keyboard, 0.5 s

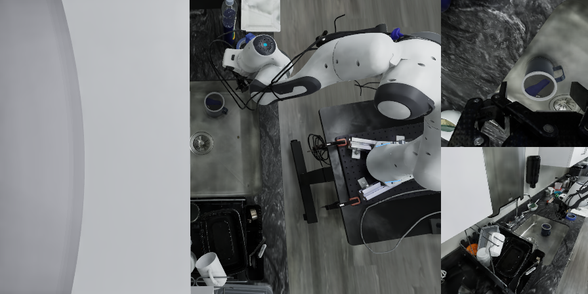R 32 1115 490, -27 96 10, 53 24 -81, 88. Camera 1205, -1 98 18, 100 1 0

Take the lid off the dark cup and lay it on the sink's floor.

> a80 f59 s68 k11 q10 l1
